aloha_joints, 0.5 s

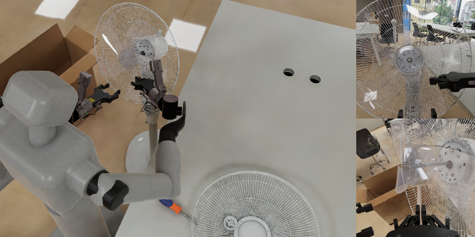R joints 41 12 -48 -67 42 22 31, 534 132 151, 32 91 -28, 88 -39 -27, 2. L joints 28 1 8 -127 -2 25 10, 428 185 149, 96 -1 -27, 0 -100 4, 55. Camera -286 -682 1505, 46 34 -82, 59 -80 0
[0.492, 0.020, 0.147, -2.222, -0.039, 0.431, 0.171, 0.78, 0.718, 0.210, -0.834, -1.168, 0.725, 0.389, 0.541, 0.03]

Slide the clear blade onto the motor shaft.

[0.492, 0.020, 0.147, -2.222, -0.039, 0.431, 0.171, 0.77, 0.735, 0.196, -0.838, -1.121, 0.720, 0.371, 0.559, 0.00]
